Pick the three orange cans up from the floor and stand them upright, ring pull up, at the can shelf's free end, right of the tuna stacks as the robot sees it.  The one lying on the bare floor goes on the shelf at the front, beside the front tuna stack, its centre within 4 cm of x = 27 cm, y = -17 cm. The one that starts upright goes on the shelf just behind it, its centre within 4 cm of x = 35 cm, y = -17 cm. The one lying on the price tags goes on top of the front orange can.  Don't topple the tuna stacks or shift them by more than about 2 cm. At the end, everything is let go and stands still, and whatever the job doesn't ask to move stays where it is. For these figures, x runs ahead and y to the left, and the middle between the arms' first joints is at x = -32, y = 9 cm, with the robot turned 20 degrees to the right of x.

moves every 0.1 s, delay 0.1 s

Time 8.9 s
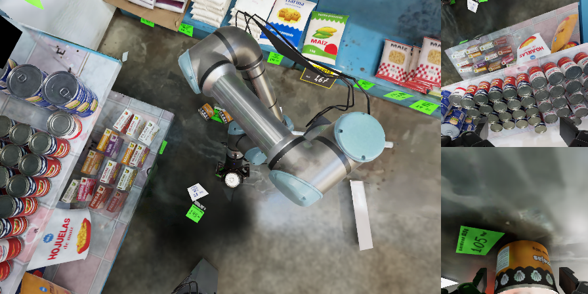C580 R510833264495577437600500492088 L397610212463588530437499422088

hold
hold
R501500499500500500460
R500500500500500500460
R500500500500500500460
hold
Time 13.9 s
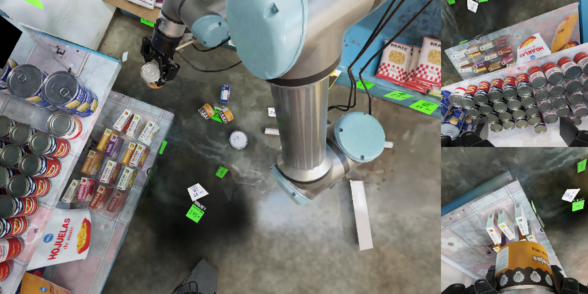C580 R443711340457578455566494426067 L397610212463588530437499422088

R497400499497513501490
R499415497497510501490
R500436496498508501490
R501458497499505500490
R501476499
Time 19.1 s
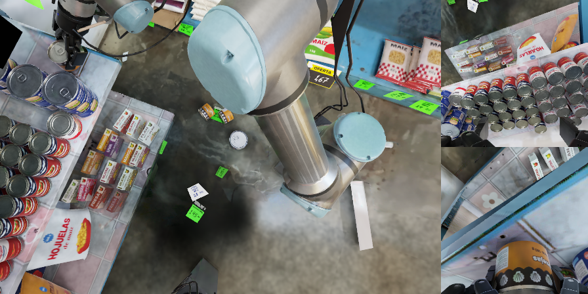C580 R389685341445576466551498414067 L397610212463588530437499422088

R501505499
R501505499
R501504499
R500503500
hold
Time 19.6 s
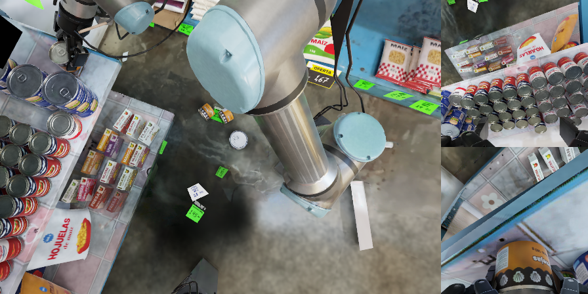C580 R390686341445576465551498414067 L397610212463588530437499422088

hold
hold
hold
hold
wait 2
R500499500500500500521
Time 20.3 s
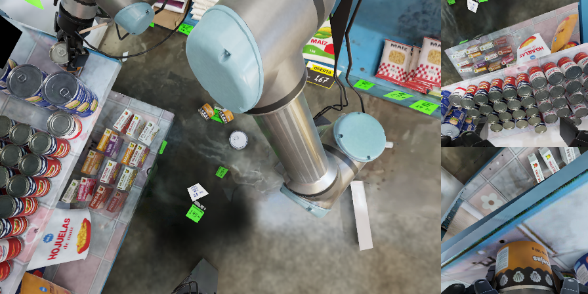C580 R389687341445576465551498414067 L397610212463588530437499422088

R500499500500500500521
R501499500500500500521
R501499500500500500521
R500493500500500500521
R500487500500500500508
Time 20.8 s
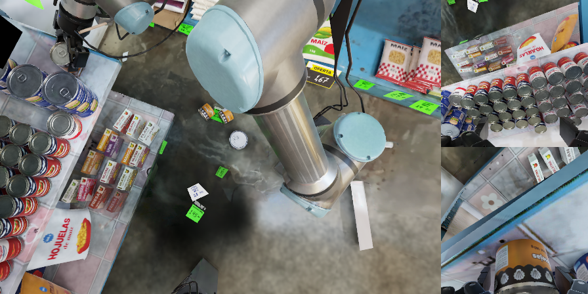C580 R389686341445576465551498414084 L397610212463588530437499422088

R500481500
R500477500
R500476500
R500475500
R500475500
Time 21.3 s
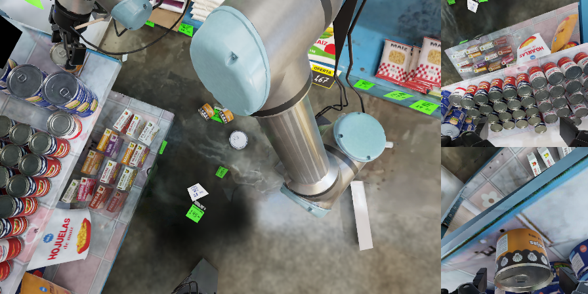C580 R390681341445576465551497414087 L397610212463588530437499422088

R500481500
R500486500
R500492500
R500495500
R500497500
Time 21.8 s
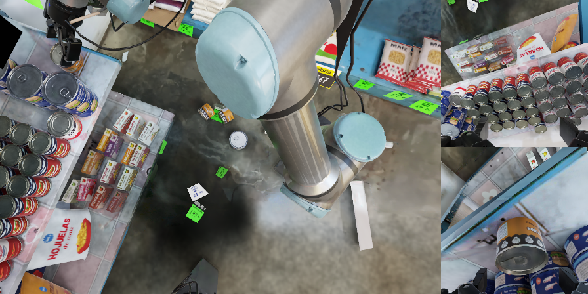C580 R390676341445576465551497414087 L397610212463588530437499422088

hold
hold
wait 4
R511504506502500500500
R540510520505500499500
R578520535510499497500
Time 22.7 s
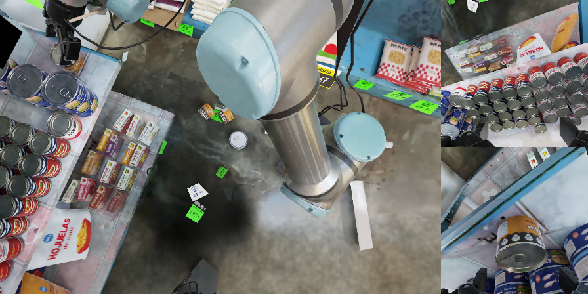C580 R390676342445576466551498414087 L397610212463588530437499422088

R612529543513498495500
R597525535511498495500
R602527529511497495500
R584523519509497496500
R562517512506498497500
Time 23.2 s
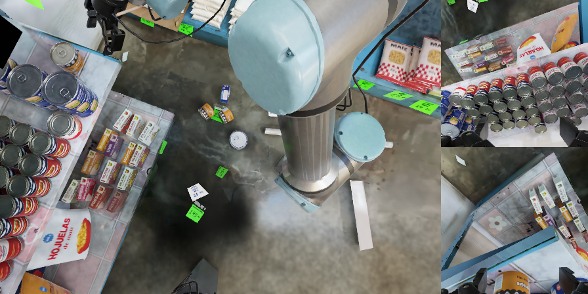C580 R416682352449582474553505415087 L397610212463588530437499422088

R540511507504499498500
R522507504
R511504502
R505502501
R503502500
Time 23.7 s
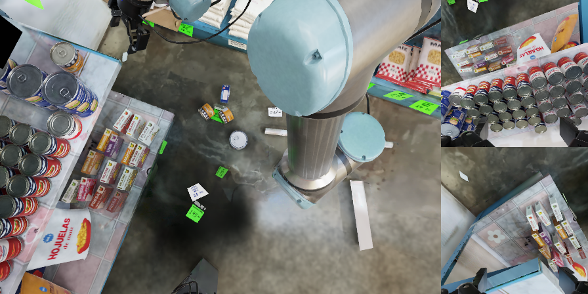C580 R429685355451584476554508416087 L397610212463588530437499422088

hold
hold
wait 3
R499506501500500499500
R500527505502500496500
R501558509504499491500
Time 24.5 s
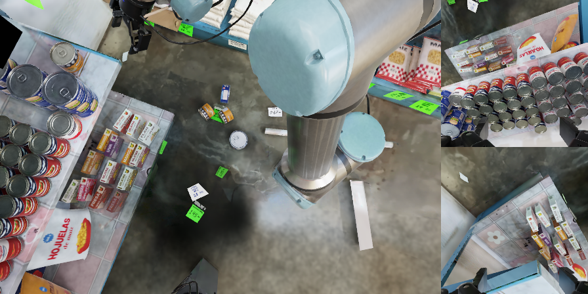C580 R429686355451584477554508416087 L397610212463588530437499422088

R504595513506499485500
R510632515508499479500
R509612511507499482500
R517635509509499479500
R514601505507499484500
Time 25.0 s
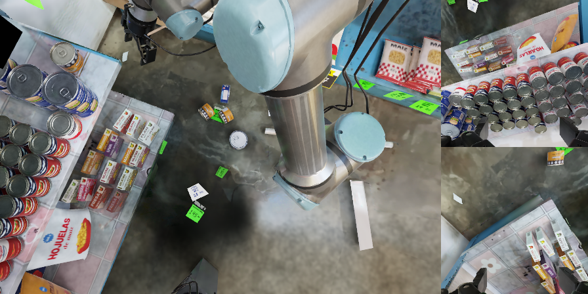C580 R431713359464592482555505417087 L397610212463588530437499422088

R524628502510499480500
R537652497512498476500
R533627496510498480500
R546645490513497477500
R537606491510498483500
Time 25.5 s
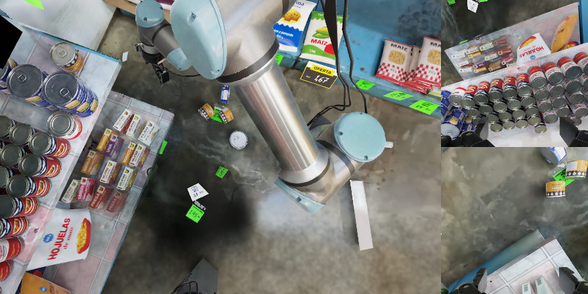C580 R438752360485598492557502418087 L397610212463588530437499422088

R551622485512497480500
R540591487509498484500
R555607481512497481500
R567614476514496479500
R557592479512497483500
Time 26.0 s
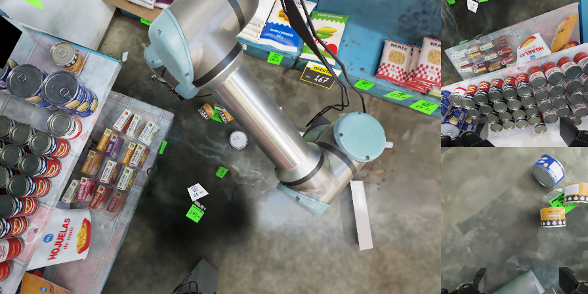C580 R452785356504600504560501420087 L397610212463588530437499422088

R565593476513496482500
R566584475512496483500
R563575475512496485500
R553559479509497488500
R537539485506498492500
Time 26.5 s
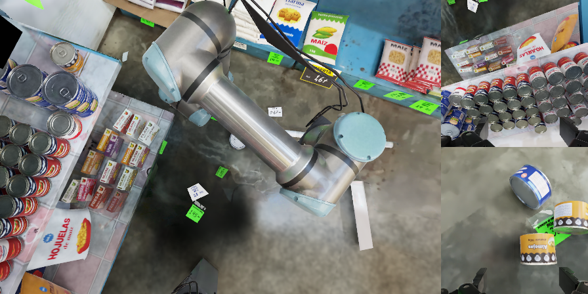C580 R471812349521596518563500422087 L397610212463588530437499422088

R522523491504499495500
R512512495502499497500
R506506497
R503504498
R501502498
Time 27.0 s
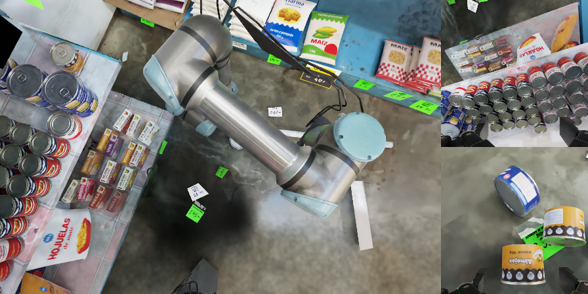C580 R478820347526594522564500423087 L397610212463588530437499422088

R501502499
hold
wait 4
R500505501
R501509502
R502513502
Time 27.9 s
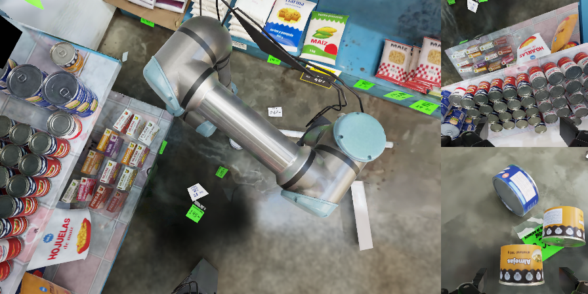C580 R479821346527594522565500424087 L397610212463588530437499422088

R503515502
R504516502
R504515502
R503513502
R503512502
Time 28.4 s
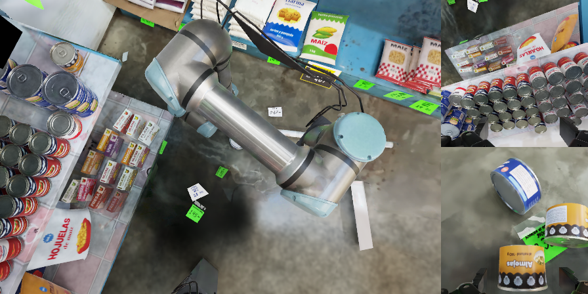C580 R479825347527594522565500424087 L397610212463588530437499422088

R503511502
R503510502
R502509502
R502508502
R502508502
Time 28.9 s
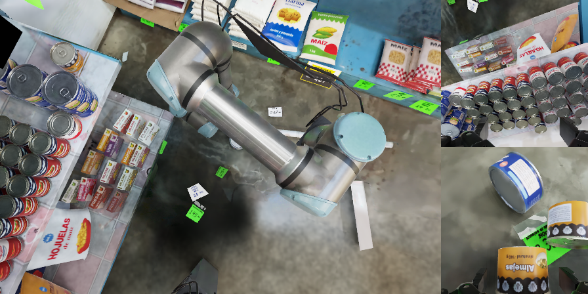C580 R480828347527594522565500424087 L397610212463588530437499422088

R502507501
R502507501
R502506501
R502505501
R501505501
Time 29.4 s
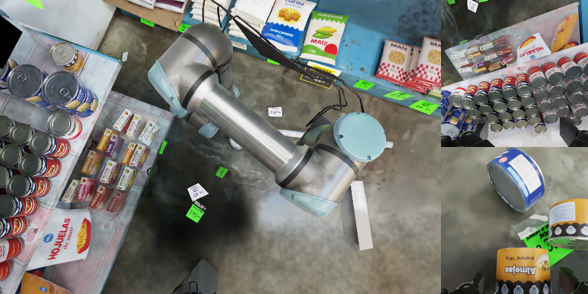C580 R480830348527594522565500424087 L397610212463588530437499422088

R501504501
R501504501
R501504501
R502504501
R502504501
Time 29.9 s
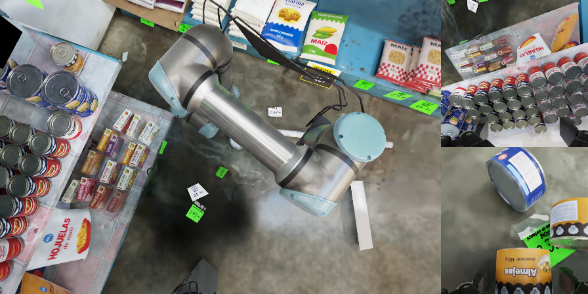C580 R481831348527594522565500424087 L397610212463588530437499422088

R502504501
R501504501
R501504501
R501504501
R501503501
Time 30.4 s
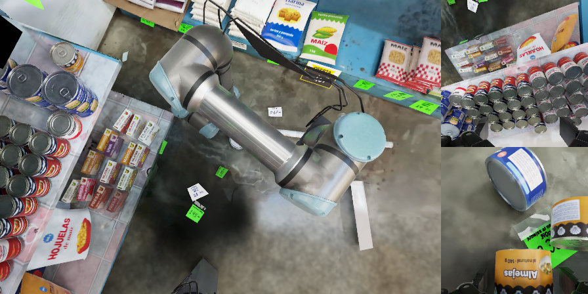C580 R481833348527594522565500424087 L397610212463588530437499422088

R501502501
hold
hold
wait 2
R500500500500500500460
R500499500500500500460
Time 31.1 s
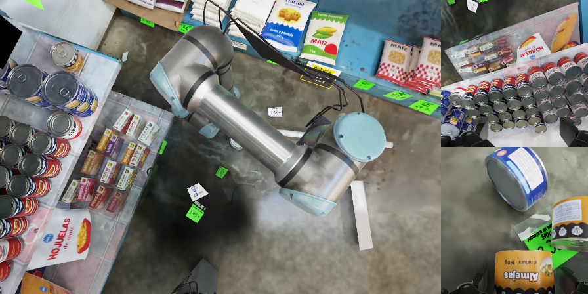C580 R481833348527594522564500424087 L397610212463588530437499422088

R500499500500500500460
hold
R500493500500500500460
R500487500500500500460
R499481500500500500460
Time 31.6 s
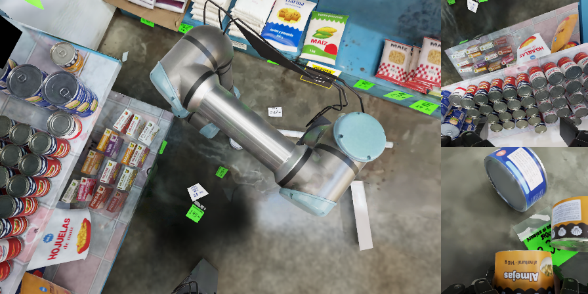C580 R482833348527594522564500424066 L397610212463588530437499422088

R498477501500500501460
R498476501
R499475500
R499479501
R499484501
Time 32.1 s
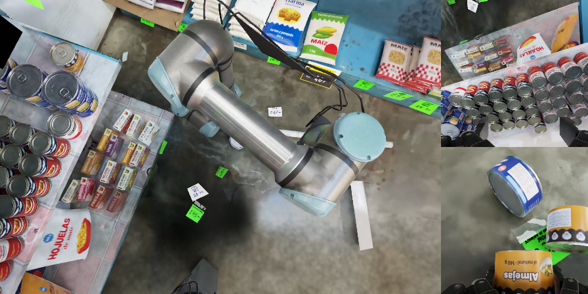C580 R482828348527594522564500424066 L397610212463588530437499422088

R499490501
R498494501
R498496501
R498497501
R498498501
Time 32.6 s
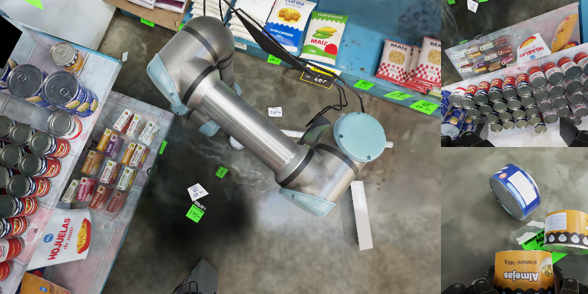C580 R482824348526594522564500424066 L397610212463588530437499422088

hold
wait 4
R497497501500501501490
R487487504499503505490
R472470510497506511490
R455449516495510518490
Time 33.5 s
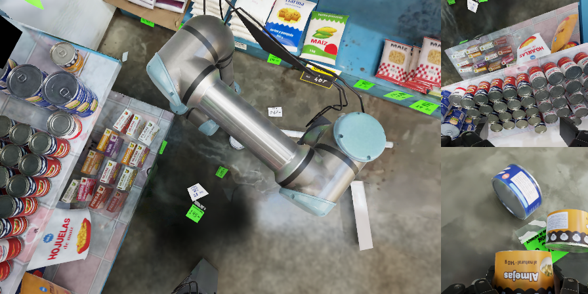C580 R480823349525594522564501423066 L397610212463588530437499422088

R439425523493514526490
R426399528492517533490
R440415523493514527490
R435395525492515531490
R433375525491516535490
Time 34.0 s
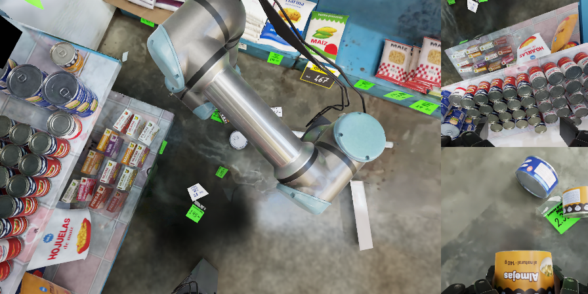C580 R462801355502599513551510415066 L397610212463588530437499422088

R447396520492513529490
R445372519491514533490
R462404513493510525490
R459378512492510530490
R460355509491510535490
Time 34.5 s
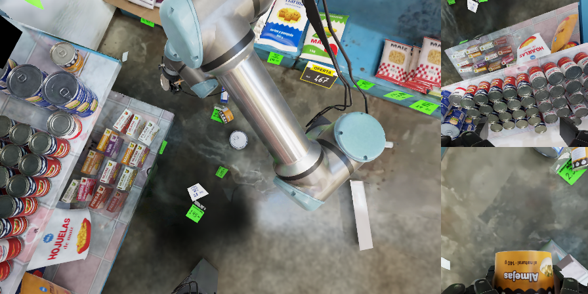C580 R446767361472596505534515407066 L397610212463588530437499422088

R469379506493508529490
R472360502492507532490
R482397500494505523490
R485381495493504526490
R489371489493504528490
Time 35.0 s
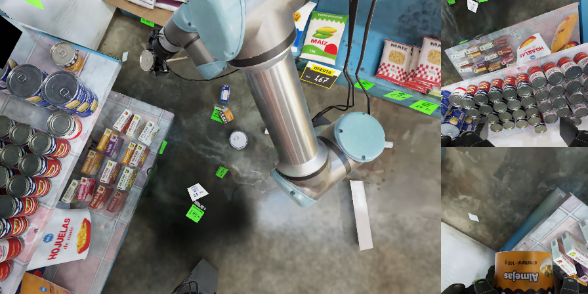C580 R436729362444583501522516404066 L397610212463588530437499422088

R493396490494503523490
R497392485494502523490
R501398483495501522490
R503407482495500520490
R504425484496500516490
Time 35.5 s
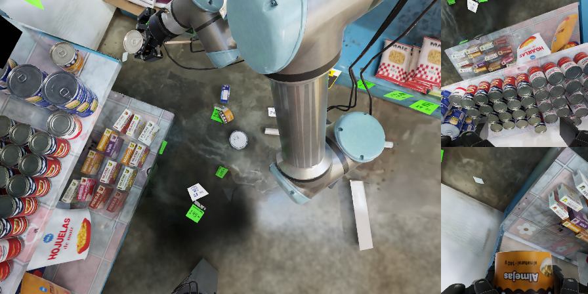C580 R434696359426567498515514402066 L397610212463588530437499422088

R503450489498500511490
R502471493499500506490
R501485497499500503490
R501493499
R501497500
